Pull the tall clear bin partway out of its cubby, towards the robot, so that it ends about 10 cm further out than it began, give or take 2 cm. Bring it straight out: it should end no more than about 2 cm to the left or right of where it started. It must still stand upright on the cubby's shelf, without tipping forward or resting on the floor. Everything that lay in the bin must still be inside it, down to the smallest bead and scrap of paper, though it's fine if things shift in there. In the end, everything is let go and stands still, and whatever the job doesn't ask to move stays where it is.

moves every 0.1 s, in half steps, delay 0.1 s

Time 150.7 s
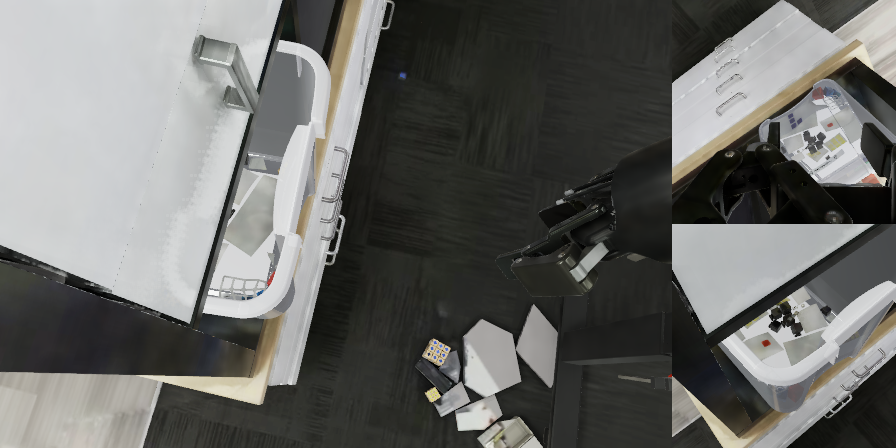C574 R538613279463593503428474435062e679532263

R411502547476550521500
R411504547476550521500
R408506546474550519500
R407506545474550519500
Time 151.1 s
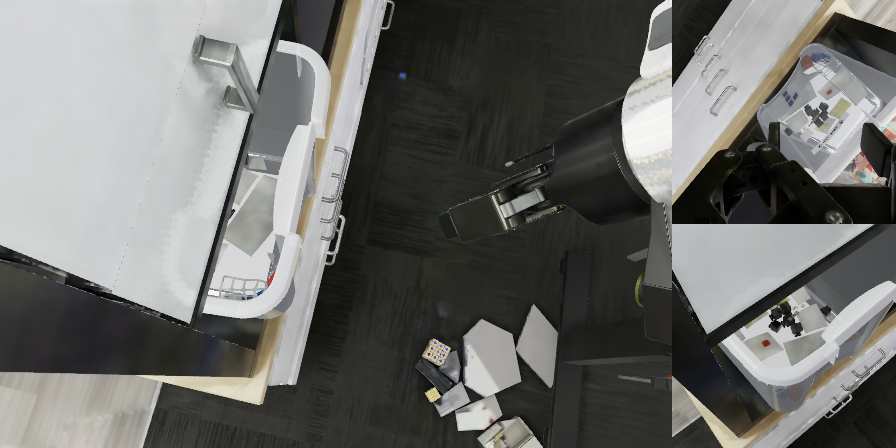C574 R528615286455589504418460458062e671532266

R404508545474550519500
R404508545477548519500
R411508544479544518500
R425506538486536514500
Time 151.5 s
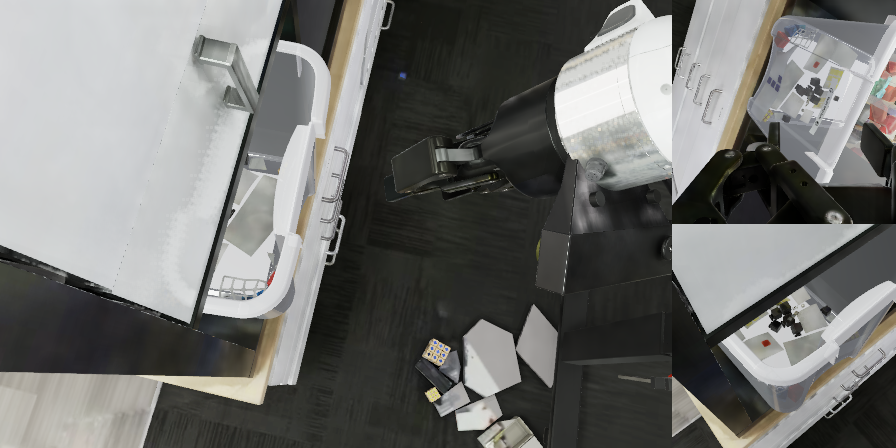C574 R517617292448585505415449485062e662533269

R435504534489530512500
R444500529491524511500
R451496526492520509500
R457494523495516510500
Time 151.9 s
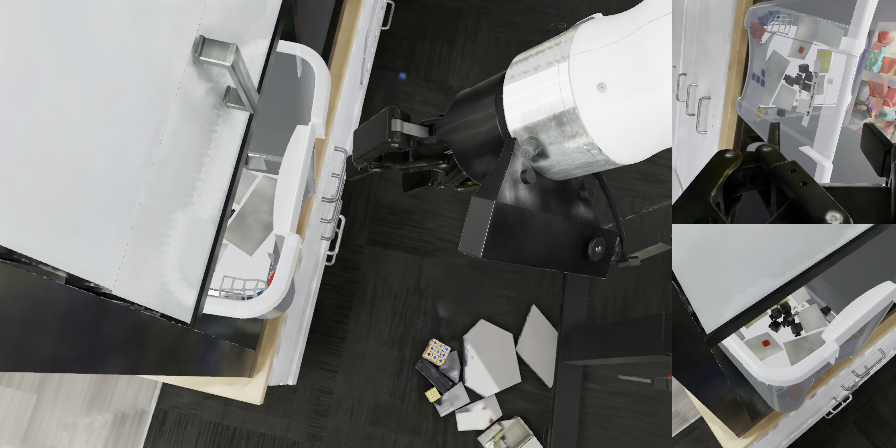C574 R509620296444583507417444502062e655535272

R463492521498514507500
R467494520498512507500
R469494519497512505500
R468494522497512505500
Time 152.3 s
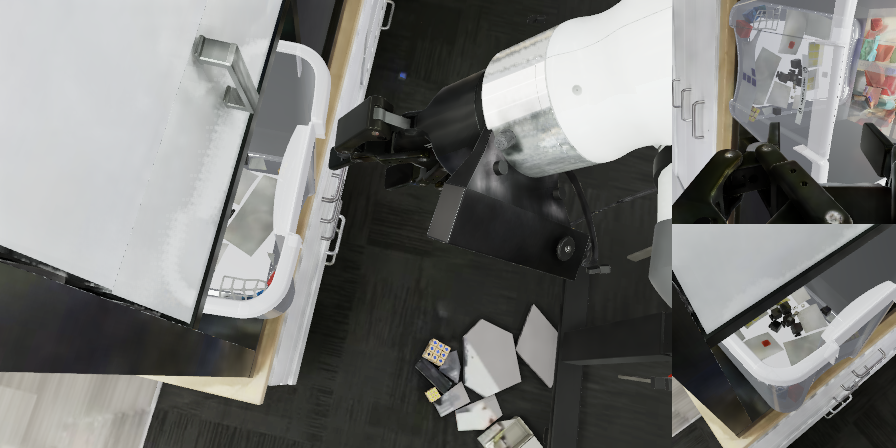C574 R506620298442581509419442509062e652536273

R470494523498512507500
R473494520500508506500
R477492517501506504500
R482492513
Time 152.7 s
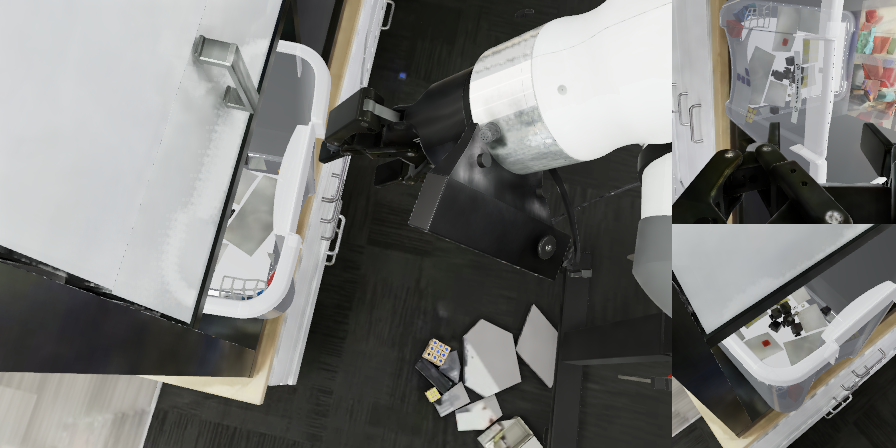C574 R503621299441581510421441514062e650537274

R486488512
R486488512
R488490510
R488490510
R488490510
R488490510
R488490510
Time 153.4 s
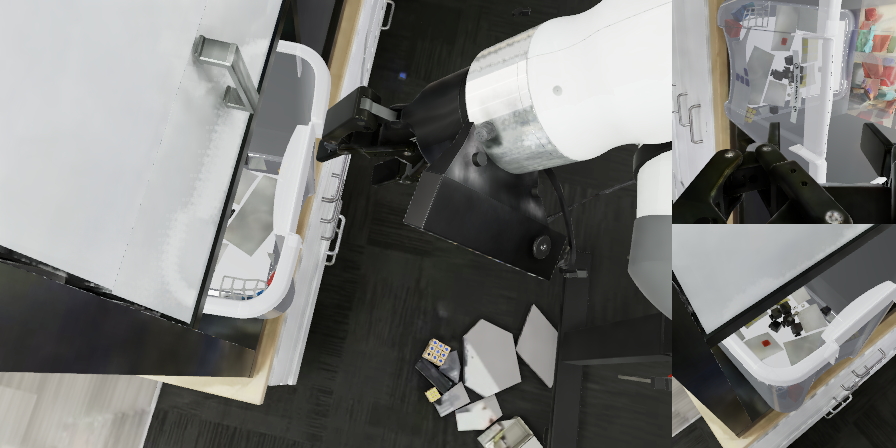C574 R503621300441580510421441515062e649537274

R489492509
R491494508
R494498505
R495500504
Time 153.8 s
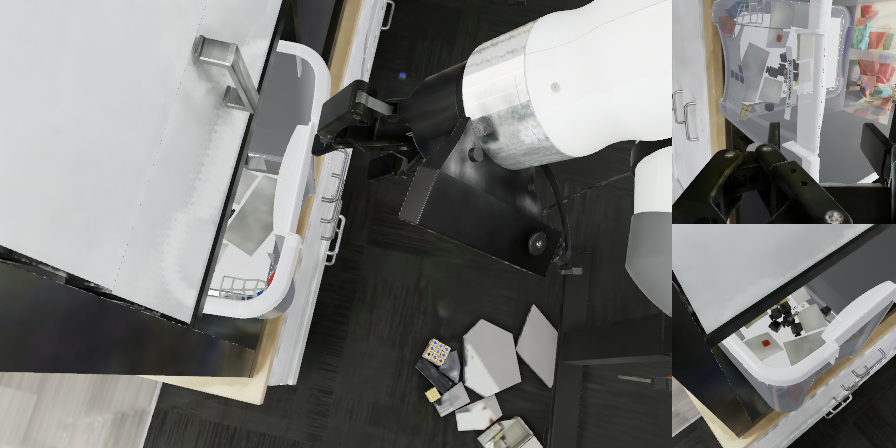C574 R502620300441580511422440515062e649537274

hold
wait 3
R494506500
R489512499
R475528495
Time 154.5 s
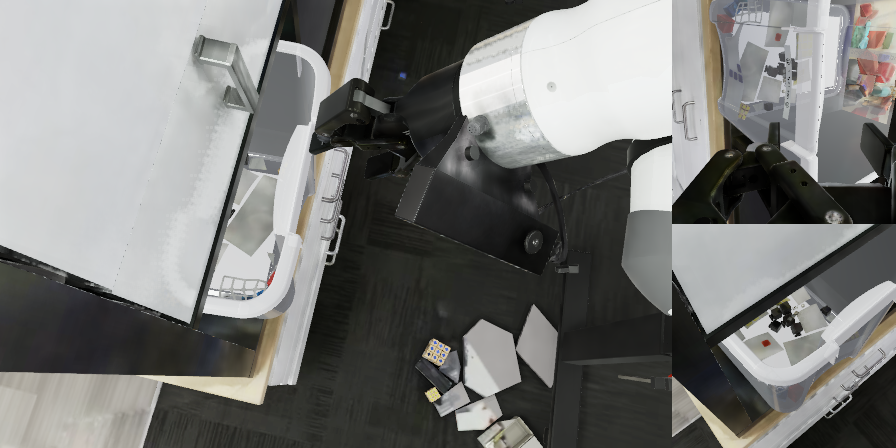C574 R501620301441580511422440514062e648538275

R464544494
R452558493
R447562493
R450554490
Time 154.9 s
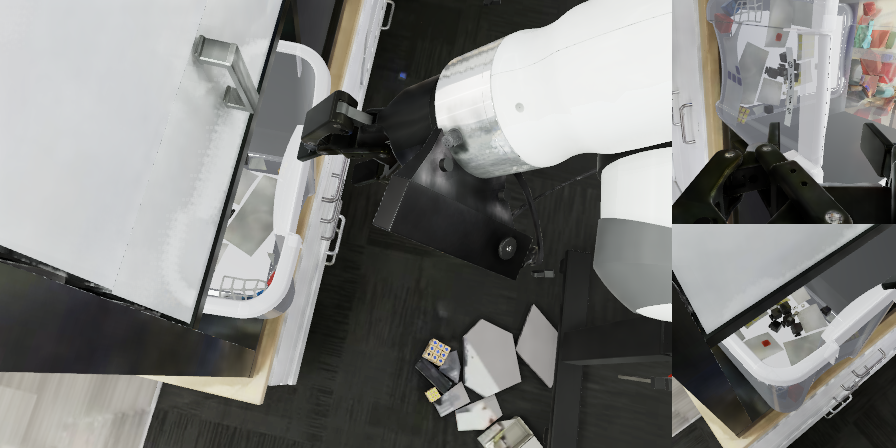C574 R498626301441580512422440515062e643540276

R455544491
R462532493
R471524493
R476518494
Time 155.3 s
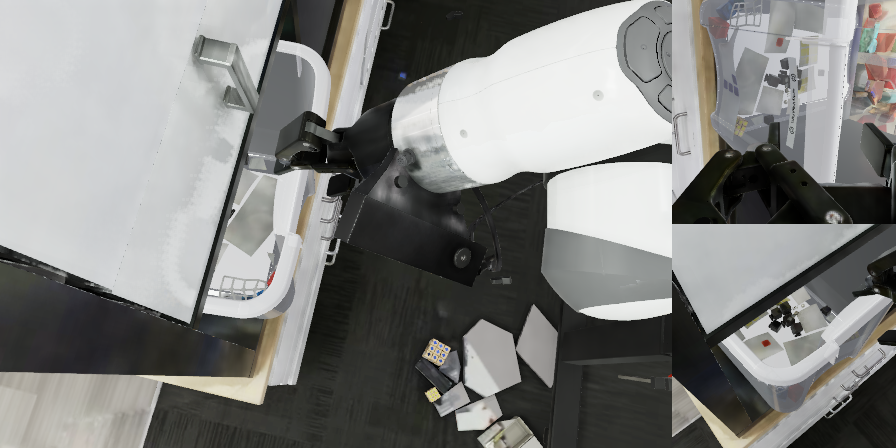C574 R492634301441580511422440515062e636544279

R480514496
R485510495
R486510493
R486510493
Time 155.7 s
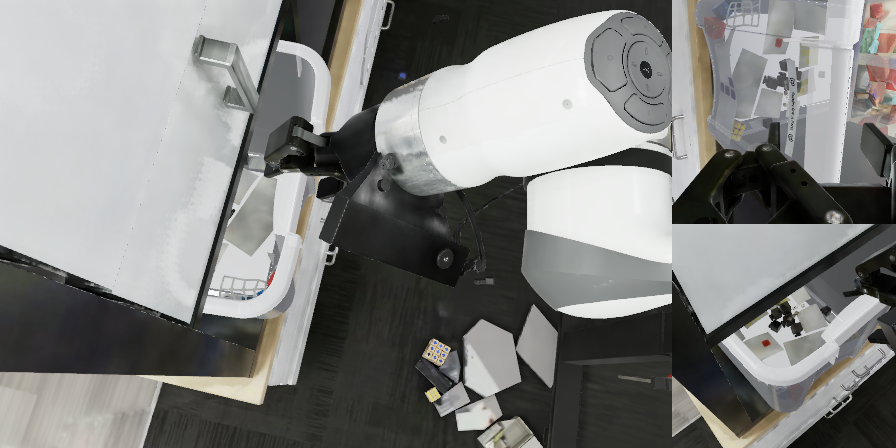C574 R489636301441580511422440515062e633546279

R486512493
R486510493
R489506493
R494502492
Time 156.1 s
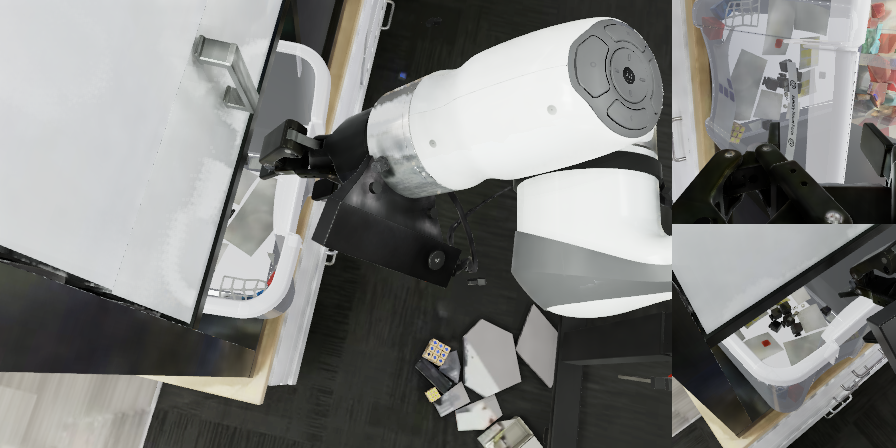C574 R488638301441580511422440515062e631547280

R496498493
R498496491
R498496491
R499496493
R499496493
R499498493
R499498493
R499498493
R499498493
R501498492
R499498493
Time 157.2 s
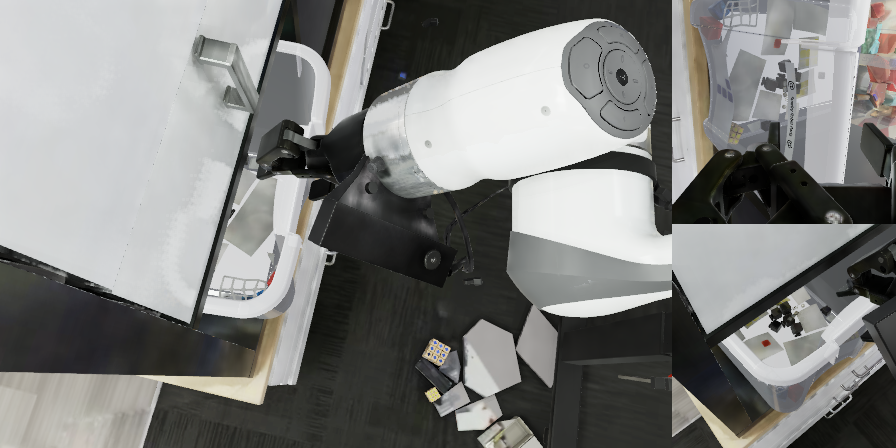C574 R487638301441580511422440515062e631548280

R499498493
R500498497
hold
hold
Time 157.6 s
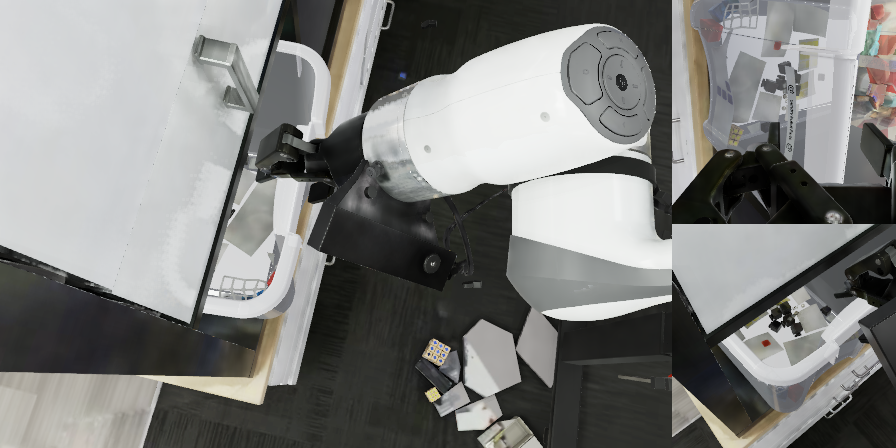C574 R487638301441580511422440514062e631548279

hold
hold
R500498497
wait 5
R503498500500500500460
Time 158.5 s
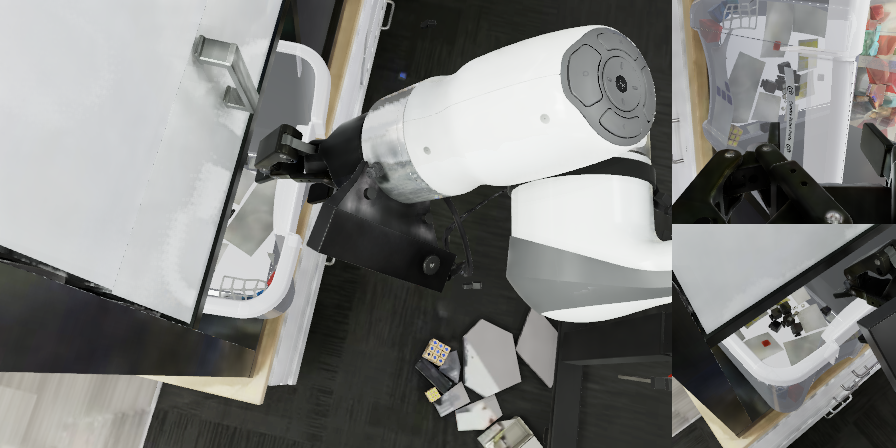C574 R487638301441580511422440514062e630548279

R503498500500500500460
R502498499500498500460
R502498499500498500460
R502498499500498500474
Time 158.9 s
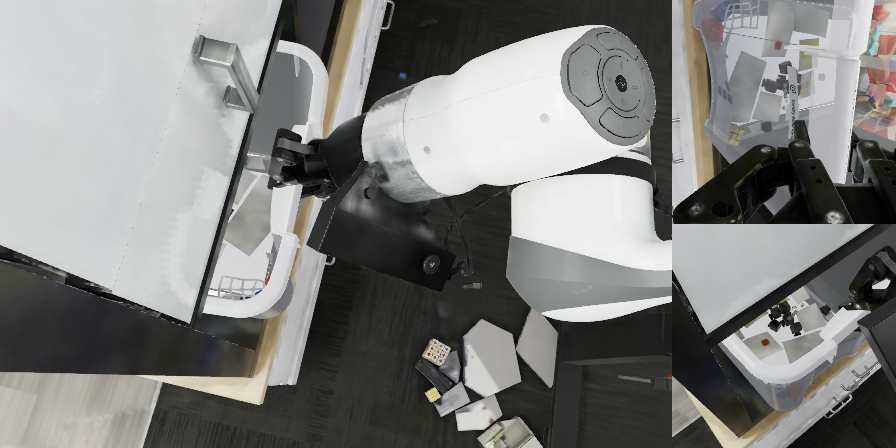C574 R487638301441580511422440514026e630548279

R502498499500500500476
R502498499500500500476
R502498499500500500476
hold
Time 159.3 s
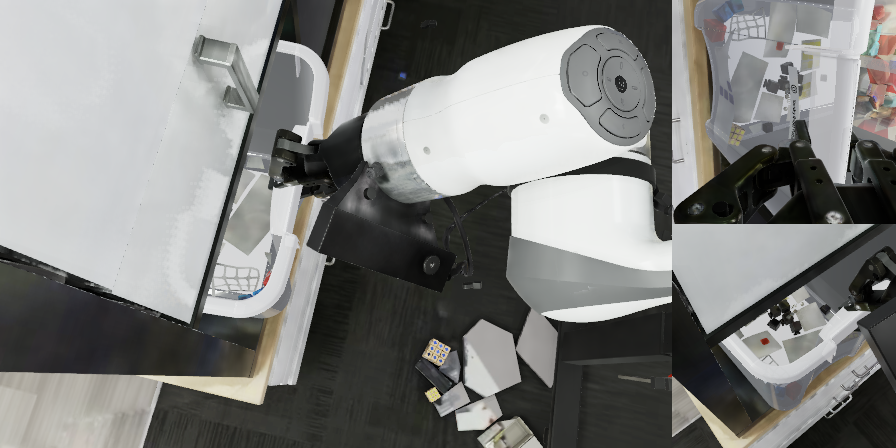C574 R487638301441580511422440514025e630548279

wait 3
R507494499
R512492498
R525490495
R539488493
R559488489
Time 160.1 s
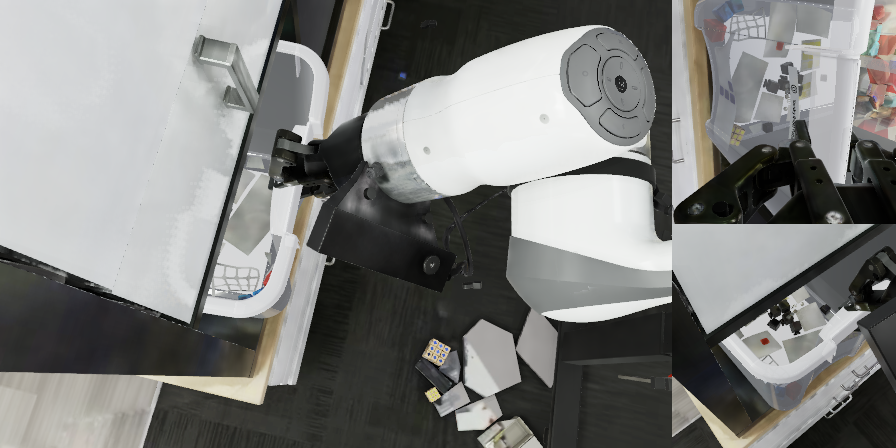C574 R487638300441580511422440514025e631547279

R576486485
R591486483
R595484482498500501478
R581484487498500501478
